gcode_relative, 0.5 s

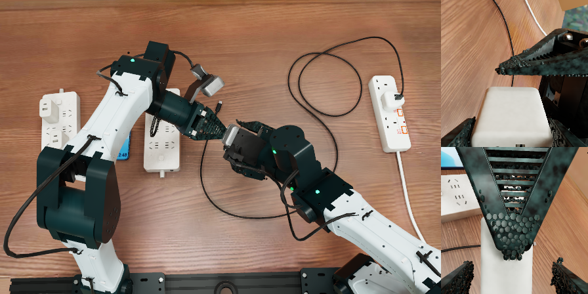R 300 -13 159, 61 60 -52, 79 -46 40, 55. L 310 17 174, -26 -83 -50, -54 -30 78, 48. Camera 47 29 905, 30 -1 -95, -3 -100 0

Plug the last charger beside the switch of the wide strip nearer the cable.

T1 G91 G1 X-26.8 Y-29.1 Z19.8 A0.0 B0.0 C0.0 S55.8
T2 G91 G1 X-7.3 Y51.6 Z-4.6 A15.2 B-10.7 C-13.7 S4.1
